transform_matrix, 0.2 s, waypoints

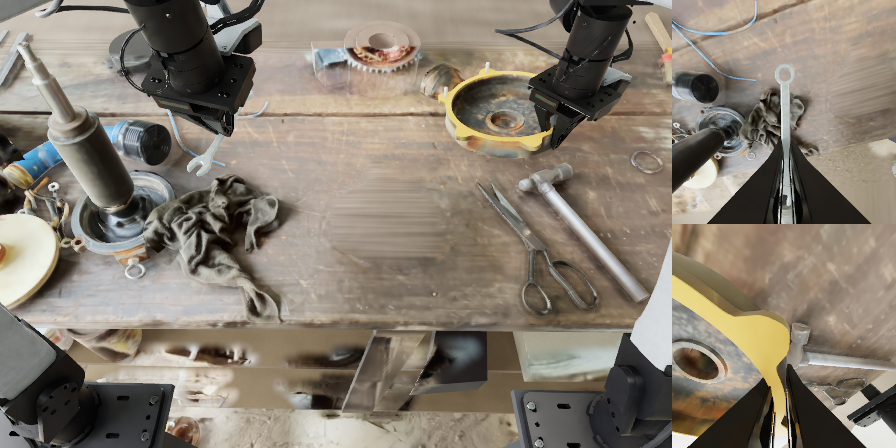R 393 -316 73, -10 -5 -99, -79 -60 11, 12. L 298 146 186, 19 -4 -98, -27 -96 -1, 9. Camera -93 -2 555, 56 2 -83, 2 -100 -1
right matrix: 0.603 -0.792 -0.098 0.393 -0.797 -0.601 -0.050 -0.316 -0.019 0.108 -0.994 0.073; gripper: 0.012
left matrix: 0.945 -0.267 0.187 0.298 -0.265 -0.963 -0.037 0.146 0.190 -0.015 -0.982 0.186; gripper: 0.009

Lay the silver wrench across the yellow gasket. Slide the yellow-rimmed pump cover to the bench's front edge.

right gripper: 0.000
left matrix: 0.951 -0.187 0.246 0.302 -0.180 -0.982 -0.049 0.157 0.250 0.003 -0.968 0.205; gripper: 0.000
